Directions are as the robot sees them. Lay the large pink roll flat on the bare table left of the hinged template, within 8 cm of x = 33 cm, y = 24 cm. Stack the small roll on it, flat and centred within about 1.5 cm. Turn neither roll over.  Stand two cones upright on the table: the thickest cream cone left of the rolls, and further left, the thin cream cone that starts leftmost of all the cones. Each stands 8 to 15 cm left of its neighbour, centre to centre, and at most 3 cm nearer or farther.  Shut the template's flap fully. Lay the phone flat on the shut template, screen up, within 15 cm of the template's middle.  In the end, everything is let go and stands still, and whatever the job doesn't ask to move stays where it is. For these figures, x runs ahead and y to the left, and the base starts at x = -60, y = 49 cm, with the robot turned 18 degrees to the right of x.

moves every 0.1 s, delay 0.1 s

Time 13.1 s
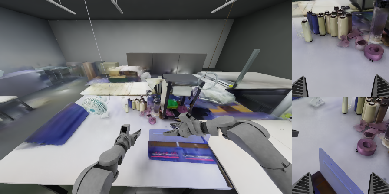C530 R538630349443566549567503574099e602599235 L473636352508552585599501489112e440604204 E500530

B522496500
B521497500
B521497500
B521497499
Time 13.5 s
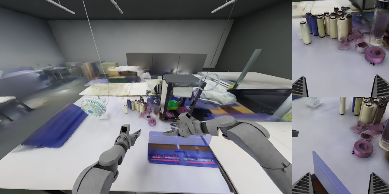C529 R540625359444566549568503574099e603594245 L475631362509552585599501489112e441599215 E500530

B521496499
B522496499
B522496500
B522496500
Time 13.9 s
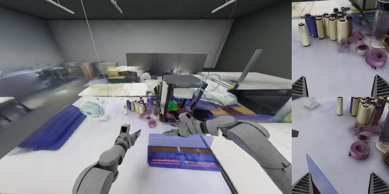C530 R539633350443566549567503574099e602602236 L473639353508552585599501489112e440607206 E500530

B522496499
B522496499
B517497500
B512498500
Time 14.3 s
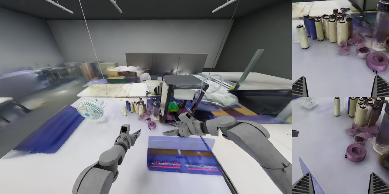C530 R544628351444566549567503574099e607597237 L478634354509552585599501489112e445602206 E500530

B507498500
hold
hold
hold
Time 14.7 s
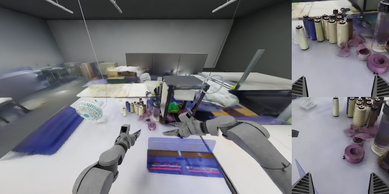C530 R535629354444566549568503574099e598598240 L470635358509552585599501489112e436603210 E500534

hold
E500593
E500593
E500548
E500508
